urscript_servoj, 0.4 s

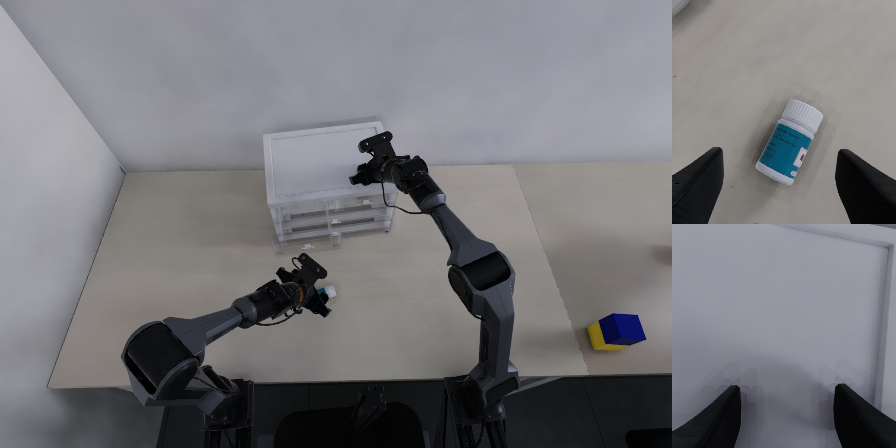R joints 16 117 -109 2 40 -1, 528 -69 243, 66 29 -70, 40 -92 0, 51. L joints -46 85 -35 14 13 -11, 248 86 101, 43 -31 -85, -67 -73 -7, 64. Camera -113 30 1018, 52 -1 -85, -2 -100 -1
servoj([0.2748, 2.0457, -1.8951, 0.0265, 0.6981, -0.0225]) # right
rq_move(122) # right
servoj([-0.8002, 1.4887, -0.6134, 0.2520, 0.2336, -0.1963]) # left
rq_move(89) # left

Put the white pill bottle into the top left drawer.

servoj([0.2778, 2.0547, -1.8883, 0.0260, 0.7097, -0.0187]) # right
rq_move(119) # right
servoj([-0.6688, 1.5942, -0.6511, -0.5383, 0.3043, 0.9062]) # left
rq_move(84) # left
